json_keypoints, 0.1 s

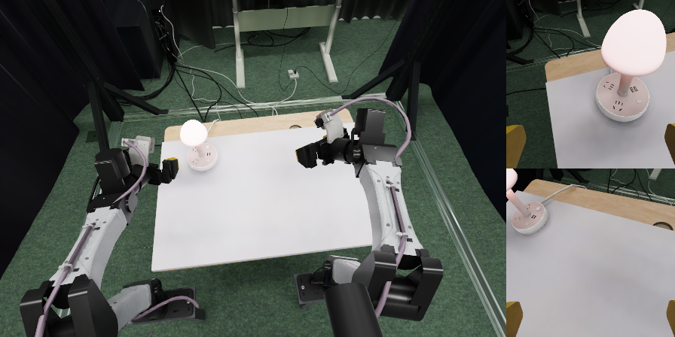R 335 -235 242, 66 44 -61, 45 -88 -14, 94. L 377 222 199, 84 -26 -48, -29 -96 0, 94. Camera -92 -31 850, 52 -4 -85, -11 -99 -3
{"right": {"points": [256.4, -287.3, 315.2, 309.7, -184.5, 250.0, 361.2, -284.9, 233.6]}, "left": {"points": [276.4, 253.0, 256.8, 360.4, 167.5, 199.5, 393.6, 276.6, 199.0]}}

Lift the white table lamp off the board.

{"right": {"points": [290.0, -273.9, 256.2, 311.9, -148.7, 217.8, 397.1, -221.7, 197.5]}, "left": {"points": [300.5, 230.5, 178.8, 375.2, 127.4, 140.9, 426.6, 229.0, 137.2]}}
